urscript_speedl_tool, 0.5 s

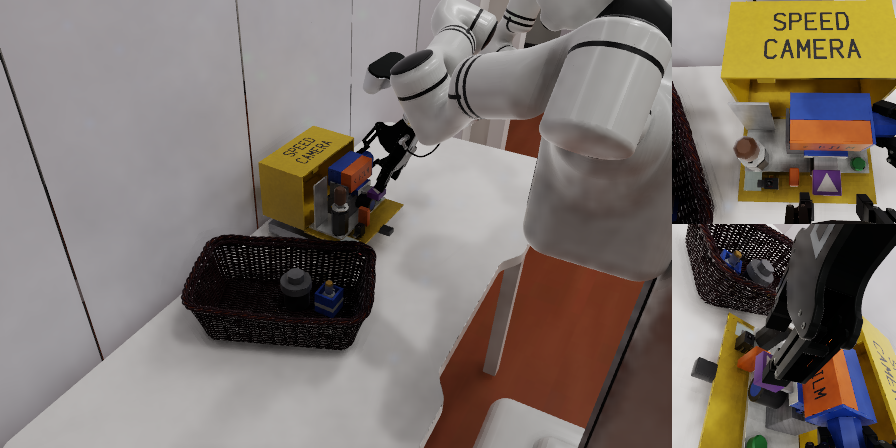R 62 587 1046, -80 53 -26, -59 -71 38, 28. L 98 578 954, -30 93 20, 55 0 84, 45. Camera 731, 0 58 81, 100 0 0

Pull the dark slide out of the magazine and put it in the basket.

speedl(in_tool([0.000, 0.000, 0.000, 0.00, 0.00, 0.00]), a=5) # right
rq_move(255) # right
speedl(in_tool([0.007, 0.001, 0.025, 0.00, -0.01, -0.01]), a=5) # left
rq_move(75) # left
